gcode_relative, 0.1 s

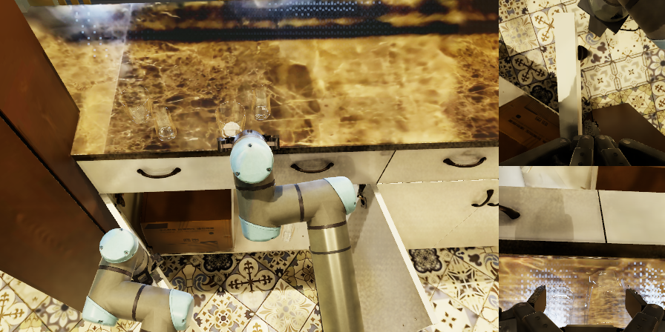R 527 -15 67, 68 1 -73, -2 100 0, 87. L 280 288 -238, 7 5 -100, -55 83 0, 0. Camera -41 -1 860, 52 -2 -85, -4 -100 -1

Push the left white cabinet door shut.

T1 G91 G1 X2.0 Y3.5 Z4.3 A0.0 B-0.3 C0.0 S87.0
T2 G91 G1 X3.3 Y-4.8 Z0.0 A0.0 B-0.1 C-0.5 S0.0
